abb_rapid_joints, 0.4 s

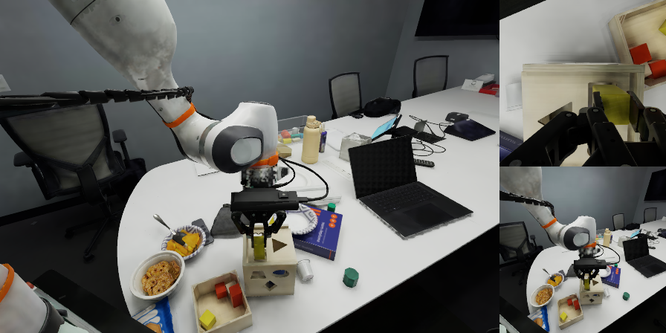R joints -10 13 -20 -139 -8 144 -50, 376 -253 186, -21 -7 -98, -42 91 3, 28. Camera 23 -415 646, 77 38 -51, 42 -91 -5
MoveAbsJ [-10.5,13.3,-19.6,-139.1,-8.0,143.9,-50.4], vmax, fine, tool0;
g_MoveTo 28.3;

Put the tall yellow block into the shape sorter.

MoveAbsJ [-10.5,14.9,-19.5,-139.0,-7.5,145.7,-50.5], vmax, fine, tool0;
g_MoveTo 0.4;
